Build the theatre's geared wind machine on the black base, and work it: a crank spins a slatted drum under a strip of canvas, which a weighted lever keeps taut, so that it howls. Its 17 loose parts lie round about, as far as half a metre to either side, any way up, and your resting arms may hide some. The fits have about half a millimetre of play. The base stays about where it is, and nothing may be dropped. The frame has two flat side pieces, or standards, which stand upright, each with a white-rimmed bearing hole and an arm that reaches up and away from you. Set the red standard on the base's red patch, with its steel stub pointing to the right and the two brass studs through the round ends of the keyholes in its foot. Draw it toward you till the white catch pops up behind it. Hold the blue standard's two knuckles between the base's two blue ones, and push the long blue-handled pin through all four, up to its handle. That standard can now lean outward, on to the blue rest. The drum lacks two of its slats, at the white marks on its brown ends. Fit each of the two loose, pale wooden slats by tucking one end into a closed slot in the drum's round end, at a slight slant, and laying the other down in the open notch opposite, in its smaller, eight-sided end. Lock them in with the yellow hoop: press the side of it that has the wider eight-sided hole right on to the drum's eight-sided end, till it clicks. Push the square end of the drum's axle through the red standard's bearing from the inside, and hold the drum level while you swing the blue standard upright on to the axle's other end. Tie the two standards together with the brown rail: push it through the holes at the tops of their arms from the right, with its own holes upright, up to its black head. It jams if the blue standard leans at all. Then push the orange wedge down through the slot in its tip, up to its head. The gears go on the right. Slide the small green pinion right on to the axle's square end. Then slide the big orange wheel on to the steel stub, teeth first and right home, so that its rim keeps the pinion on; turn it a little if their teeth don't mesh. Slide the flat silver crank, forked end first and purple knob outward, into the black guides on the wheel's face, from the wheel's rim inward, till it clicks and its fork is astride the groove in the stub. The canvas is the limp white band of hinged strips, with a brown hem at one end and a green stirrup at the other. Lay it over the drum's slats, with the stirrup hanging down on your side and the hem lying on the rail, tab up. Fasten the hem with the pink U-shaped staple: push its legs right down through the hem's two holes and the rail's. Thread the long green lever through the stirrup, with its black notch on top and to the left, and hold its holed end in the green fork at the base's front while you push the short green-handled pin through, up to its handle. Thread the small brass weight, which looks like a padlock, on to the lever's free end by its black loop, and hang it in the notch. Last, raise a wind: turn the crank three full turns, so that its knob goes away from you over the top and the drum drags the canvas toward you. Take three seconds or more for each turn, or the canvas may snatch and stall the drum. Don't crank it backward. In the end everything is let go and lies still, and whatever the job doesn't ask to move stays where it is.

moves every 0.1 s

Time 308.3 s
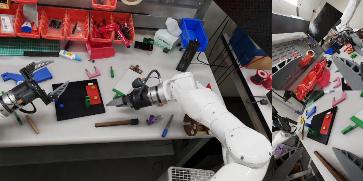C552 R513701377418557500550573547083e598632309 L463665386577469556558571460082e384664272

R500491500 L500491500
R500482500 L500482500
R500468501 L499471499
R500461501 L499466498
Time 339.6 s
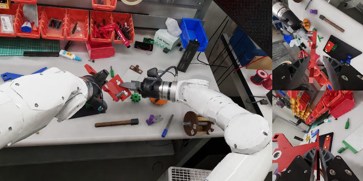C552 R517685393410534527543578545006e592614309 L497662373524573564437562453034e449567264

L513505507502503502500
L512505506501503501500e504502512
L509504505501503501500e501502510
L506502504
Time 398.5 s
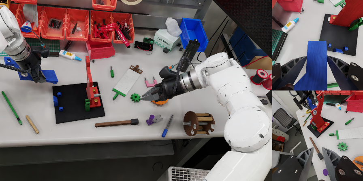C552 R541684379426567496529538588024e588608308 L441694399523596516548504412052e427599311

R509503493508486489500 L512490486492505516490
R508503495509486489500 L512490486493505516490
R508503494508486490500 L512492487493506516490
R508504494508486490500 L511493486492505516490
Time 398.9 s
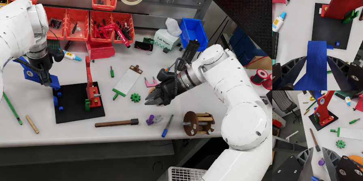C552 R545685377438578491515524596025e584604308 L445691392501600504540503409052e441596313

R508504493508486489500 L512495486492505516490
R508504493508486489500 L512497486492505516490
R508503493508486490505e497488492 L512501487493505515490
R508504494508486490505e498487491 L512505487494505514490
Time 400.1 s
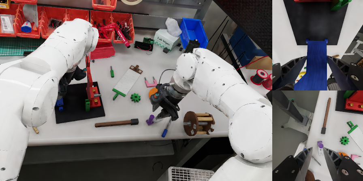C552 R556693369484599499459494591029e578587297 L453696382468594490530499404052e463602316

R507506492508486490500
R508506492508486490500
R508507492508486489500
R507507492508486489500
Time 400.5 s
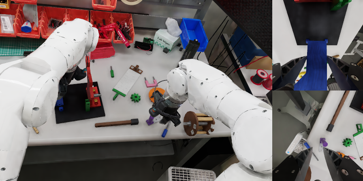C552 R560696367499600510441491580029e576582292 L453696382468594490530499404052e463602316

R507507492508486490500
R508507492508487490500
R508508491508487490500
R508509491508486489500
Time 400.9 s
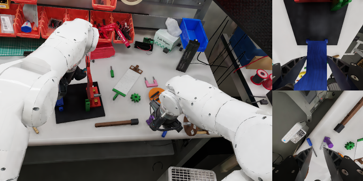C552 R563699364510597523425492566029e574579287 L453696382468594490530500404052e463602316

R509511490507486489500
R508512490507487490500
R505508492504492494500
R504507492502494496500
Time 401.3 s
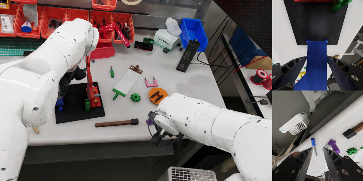C552 R566703361517593533415497553029e572577285 L453696382468594490530500404052e463602316

R505506496504494496500
R505508494503495496500
R504506495501496497500
R503505496501497497500 Le495501502
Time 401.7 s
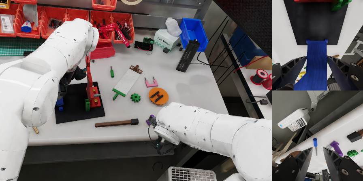C552 R568705360519590538412499547029e571577284 L453696382468594490530500404052e463602316

R504506496502497498500 Le495501502
R503508495501496498500
R504507495501497498500
R502504497
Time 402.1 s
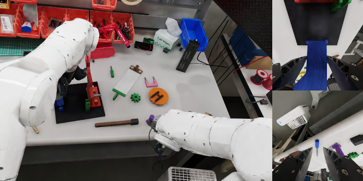C552 R569707359520589541410500543029e571577285 L454696382468594490530500405052e462602316

R501502497
hold
hold
hold
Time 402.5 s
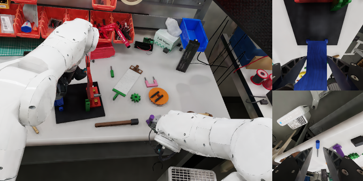C552 R569708359520589541410500543029e571577285 L453696382468594490529500404052e462602316

hold
R501503502
R501505504
R502506504500501499500
R502506504
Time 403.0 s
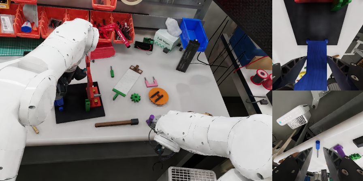C552 R570709360521589541410501543029e571578287 L453696382468594490530500404052e462602316

R502506504
R502506505
R502506505
R501505503
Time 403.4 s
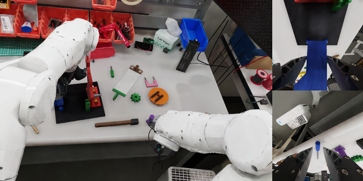C552 R570712361521589541410501543029e570580290 L453696382468594490530500404052e462602316

R501505503
R502506504
R502507504
R502505503
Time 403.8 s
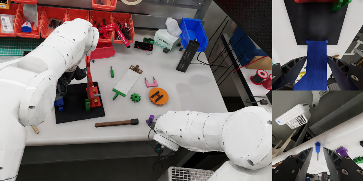C552 R571714362521589541410501543029e571581293 L453696382468594490530500404052e462602316

R501505503
R501506503
R501505502
R500502501
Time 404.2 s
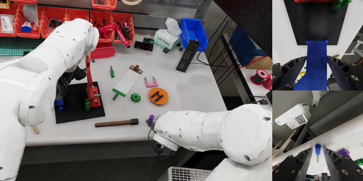C552 R571716363521589541410501543029e571582294 L453696382468594490530500404052e462602316

hold
hold
R500500501501501500471
R500500501501501500471
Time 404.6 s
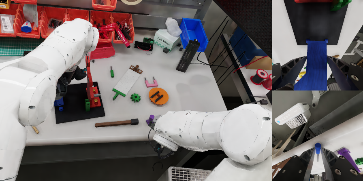C552 R571715364521588542410501544015e571582294 L453696382468594490530500404052e462602316

R499500499500500500485
R500500499500500500487
R500501499500500500487
R500501499500500500487
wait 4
R500495499
R499490499
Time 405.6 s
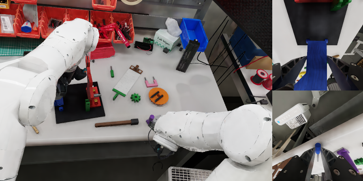C552 R571715363521589541410501544014e571581293 L453696382468594490530500404052e462602316

R496481500501498500490
R493475502501497500490
R483471500502494500490
R474468500503491500490
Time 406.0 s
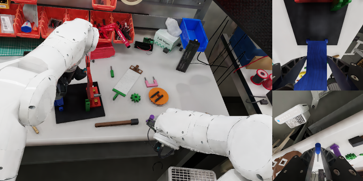C552 R565707361518589542407500538014e570577286 L453696382468594490530500404052e462602316

R469474497502489499490
R468479498502489499490
R469484496502490500490
R468487497502490500490
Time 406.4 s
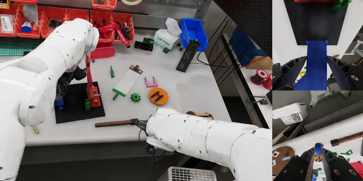C552 R552700358511588545403500524014e568574279 L453696382468594490530500404052e462602316

R465490496502490499490
R464491496502490499490
R478494498501494500490
R478496499501495500490
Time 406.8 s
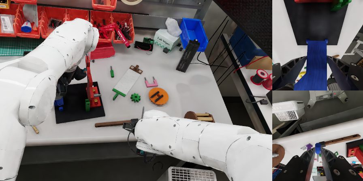C552 R540698356506588547401500513014e565573278 L453696382468594490530500404052e462602316

R470496497501493500490
R463497495501491499490
R477498497501495499490
R477499497501495500490
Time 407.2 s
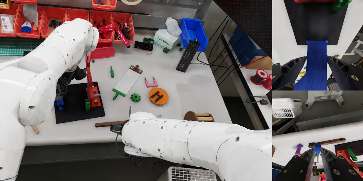C552 R529698354501588548400500503014e562572279 L453696382468594490530500404052e462602316

R470500496501494500490
R463501495501492500490
R477500498501495499490
R477500499501495499490
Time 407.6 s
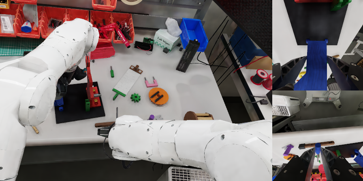C552 R518698352497588548400500495014e557573282 L453696382468594490530500404052e462602316

R469501498501494500490
R463502496501493500490
R477501498501496500490
R476501499501496500490
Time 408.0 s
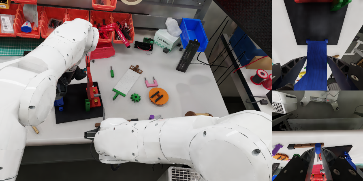C552 R506699350494587548401500487014e552573285 L453696382468594490530500404052e462602316

R469502498501495500490
R462504496501493500490
R476503498501496500490
R476503498501497500490
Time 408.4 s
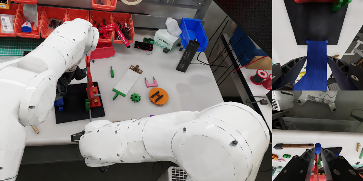C552 R495701348490587548402500480014e546575288 L453696382468594490530500404052e462602316

R469504498501496500490
R462506496501495500490
R477504498
R477506499501497500490
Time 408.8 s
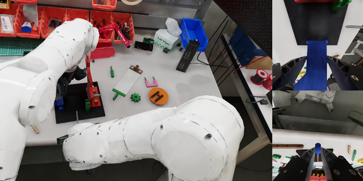C552 R484703346488587548403500475014e538577291 L453696382468594490530500404052e462602316

R475508500
R473510499500498500490
R483507500
R487506501501499500490e494509511
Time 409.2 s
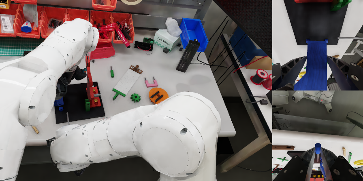C552 R476707346487587548404500473014e532580294 L453696382468594490530500404052e462602316

R488506502e496510513
R487507501500499500490
R489506502
R492504502
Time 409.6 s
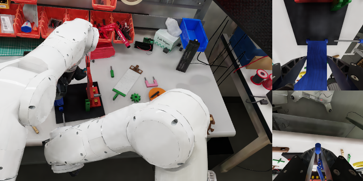C552 R472710346486587548404500472014e530583298 L453696382468594490530500404052e462602316

R494504503e500507510
R495504504e502508512
R495506503
R496505504
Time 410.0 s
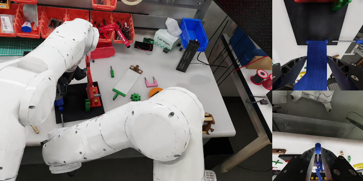C552 R471712346487587548404500472014e530586301 L453696382468594490530500404052e462602316

R497502504
R498499503e502502504
R498498503e503501503
R498498502
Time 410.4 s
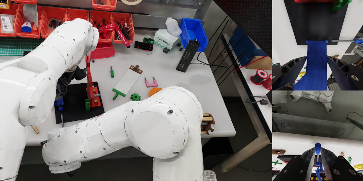C552 R471713346487587548404501472014e530587302 L453696382468594490530500404052e462602316

R498498502
R498498503
R499498502
hold
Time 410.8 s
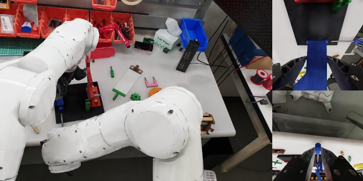C552 R470712347486587548404500472014e530587302 L453696382468594490530500404052e462602316

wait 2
L501501500
L501503500500499501490
L502504501
L502504501499499501490
hold
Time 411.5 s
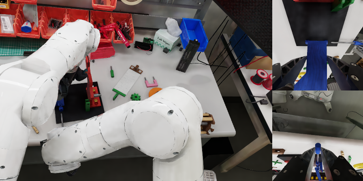C552 R470712347486587548404500472014e530587302 L454698382468594488531499405052e462604317

hold
hold
hold
L500500501
L500502501501500500490
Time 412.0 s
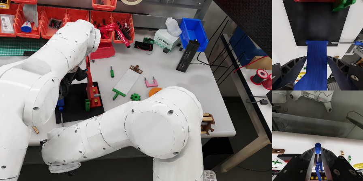C552 R470712347486587548404500472014e530587302 L454698383467594489531500405052e463604317

hold
hold
hold
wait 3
L500502500
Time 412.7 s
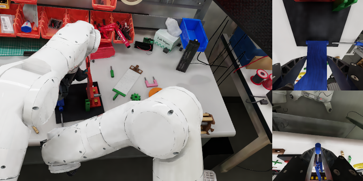C552 R470712347486587548404500472014e530587302 L454698383467594489531500405052e463604317

L500503500
L500503499
L500503499
L500503500
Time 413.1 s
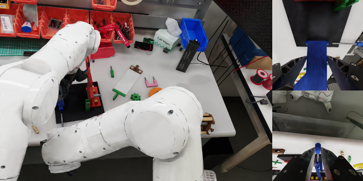C552 R470712347486587548404500472014e530587302 L454699383467594489531500405052e463604317

L500504500
L500504500
L500505500
L500506499
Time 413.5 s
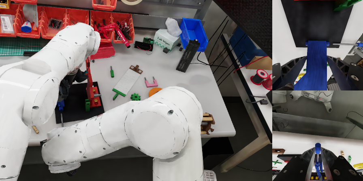C552 R470712347486587548404500472014e530587302 L454700383467594489531500405052e463605318

L499506499
L500506499
L500505499
L500504499
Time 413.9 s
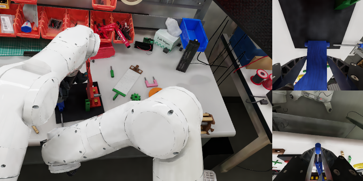C552 R470712347486587548404500472014e530587302 L454702383467594489531500405052e462605318

L500502500
hold
hold
hold
R500500503500499500490
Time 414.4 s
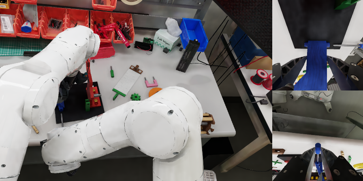C552 R470712347486586548404500472014e530587302 L454703383467594489531500405052e462606318

R500500505
R500500507
R499500508e507505508
R499500505e507504507
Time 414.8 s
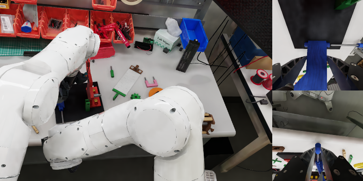C552 R470712350486586549404501471014e531588303 L454703383467594489531500405052e462606318

hold
hold
hold
R499501501499499500490
R498501502
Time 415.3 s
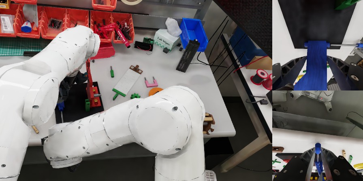C552 R470712350486587548404501471014e532588304 L454703383467594489531500405052e462606318

R499500502
hold
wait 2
R500501501
R500501502
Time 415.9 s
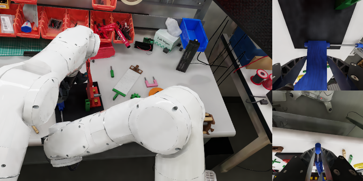C552 R470712350486587548404500471014e532588305 L454703383467594489531500405052e462606318

R499501503
R499500503
R499500502
R499501502e505505507
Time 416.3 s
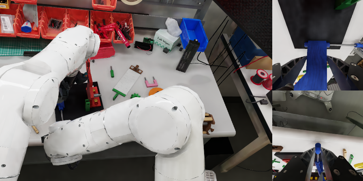C552 R470712351486587548405501470014e532589305 L454703383467594489531500405052e462606318

R499500504e506506508
R499500504
R499499504
R499499504
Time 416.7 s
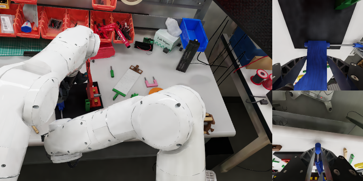C552 R469712353485587547404500470014e534590307 L454703383467594489531500405052e462606318

R499499504
R499500505
R499500505
R499500504e504505506
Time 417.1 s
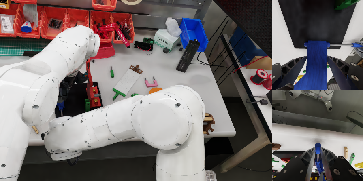C552 R469712354486587548405500470014e534591307 L454703383467594489531500405052e462606318

R498500505e504505506
R498500507
R499499505
R498499506
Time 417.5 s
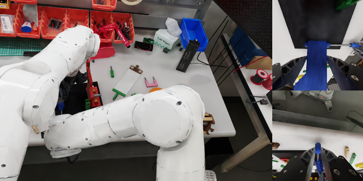C552 R469712355486587547405500470014e534592309 L454703383467594489531500405052e462606318

R498499508
R498499507
R498500506
R498500507
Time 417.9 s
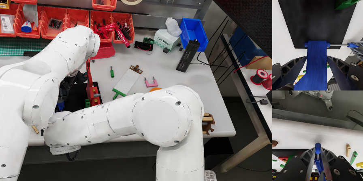C552 R468712358486587547404500470014e534593309 L454703383467594489531500405052e462606318

R499500506e503505505
R499500506e503505505
R498500507
R498499506
